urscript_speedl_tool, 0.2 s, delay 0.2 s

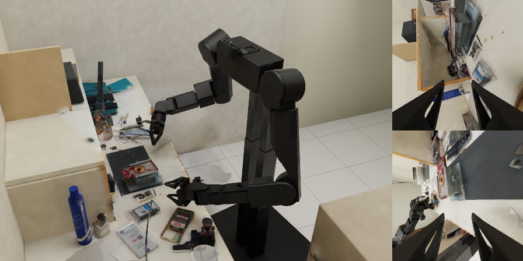R -199 1153 1594, -14 59 -80, -16 78 61, 53. L -112 1148 1250, -87 25 43, 18 96 -21, 54. Base. Camera 1261, 0 56 83, 100 0 0

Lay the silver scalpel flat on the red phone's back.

speedl(in_tool([-0.009, 0.020, -0.029, -0.29, -0.17, -0.30]), a=5) # right
rq_move(116) # right
speedl(in_tool([-0.041, 0.002, -0.127, -0.02, -0.06, -0.10]), a=5) # left
rq_move(118) # left
set_base([0.000, 0.000, 0.00])
